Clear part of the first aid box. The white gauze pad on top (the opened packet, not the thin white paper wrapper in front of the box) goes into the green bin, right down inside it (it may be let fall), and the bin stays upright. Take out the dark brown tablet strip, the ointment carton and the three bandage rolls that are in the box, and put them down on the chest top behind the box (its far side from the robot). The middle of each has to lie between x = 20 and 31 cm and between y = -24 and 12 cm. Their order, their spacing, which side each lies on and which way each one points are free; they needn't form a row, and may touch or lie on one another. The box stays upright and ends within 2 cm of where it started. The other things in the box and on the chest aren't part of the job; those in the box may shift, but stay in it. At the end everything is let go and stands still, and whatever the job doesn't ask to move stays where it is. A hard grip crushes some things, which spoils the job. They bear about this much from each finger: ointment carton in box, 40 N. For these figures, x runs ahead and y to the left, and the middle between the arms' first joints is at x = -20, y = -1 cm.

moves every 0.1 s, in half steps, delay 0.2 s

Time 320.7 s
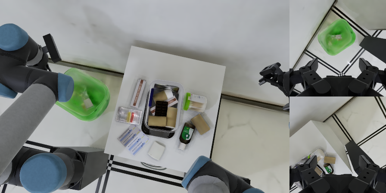C579 R591672289498600498565500424085 L412728323500600499541499409085

L501494504
L501494504
L501494504
L501496504
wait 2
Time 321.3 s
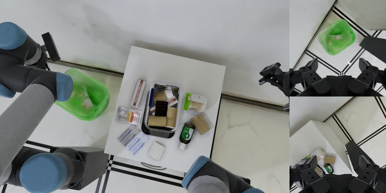C579 R591672289498600498565500424085 L412727323500600500541500409085

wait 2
R496502501
R486512507499506503500
R470526512498512507500
R453540518497518510500
R438550522498524511500
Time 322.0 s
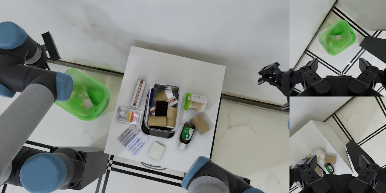C579 R589674290497600498563500422085 L412727323500600500541500409085

R423560523494528513500
R411568518493532515500
R401574513489534517500
R392576506486538515500
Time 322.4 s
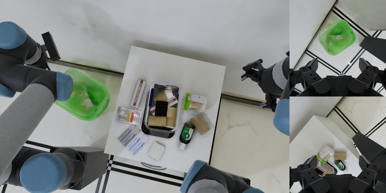C579 R577684293488599496549502413085 L412727323500600500541500409085

R387576497482538515500
R385576487479538514500
R386574478477538514500
R390570470476536510500
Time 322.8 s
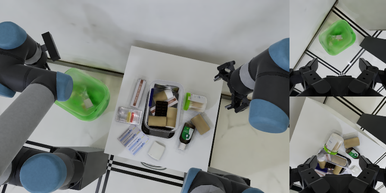C579 R557697293477597490527497404085 L412727323500600500541500409085

R396564464475534509500
R408556462477530506500
R421548462479528505500
R437538465482522502500
